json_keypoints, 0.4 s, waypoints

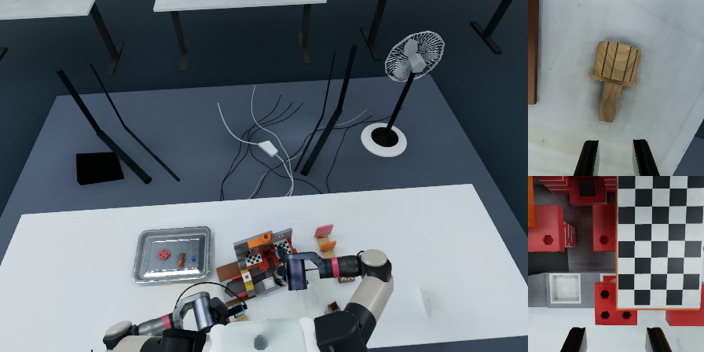R 301 -116 122, 24 6 -97, 26 -96 0, 46. L 140 143 59, -5 -20 -98, -91 -40 13, 26. Camera -96 -14 1426, 57 -3 -82, -8 -100 -2
{"right": {"points": [272.0, -124.2, 237.8, 292.3, -84.8, 121.5, 309.6, -148.2, 121.6]}, "left": {"points": [145.1, 167.3, 176.1, 118.6, 133.8, 61.6, 160.7, 152.5, 55.8]}}

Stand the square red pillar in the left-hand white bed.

{"right": {"points": [272.1, -124.2, 237.8, 292.2, -84.6, 121.5, 309.7, -148.4, 121.6]}, "left": {"points": [149.0, 184.5, 192.2, 110.2, 157.4, 79.4, 142.1, 191.0, 70.3]}}
